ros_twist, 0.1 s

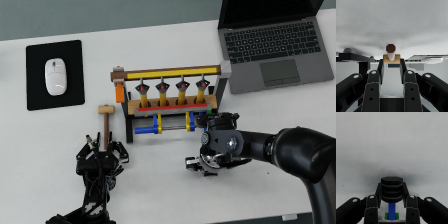R 340 -80 39, 0 0 -100, 2 100 0, 36. L 453 193 30, 87 -5 -50, 6 100 1, 29. Camera 93 54 1212, 33 -3 -94, -9 -100 0

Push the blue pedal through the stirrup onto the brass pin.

right_twist: {linear: {x: 0.027, y: -0.001, z: 0.000}, angular: {x: 0.00, y: 0.00, z: 0.00}}
right_gripper: {position: 0.000}
left_twist: {linear: {x: 0.020, y: -0.002, z: 0.017}, angular: {x: 0.01, y: -0.03, z: 0.00}}
left_gripper: {position: 0.030}
